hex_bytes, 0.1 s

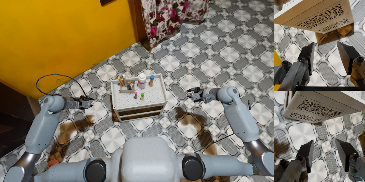R 358 983 423, -44 81 38, -29 -53 80, 36. L -319 979 356, 42 84 33, -13 42 -90, 36. Camera 1499, -1 91 41, 100 1 0

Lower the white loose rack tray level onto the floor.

8108588428457EB726A758307B383A7A87E38BDA6C
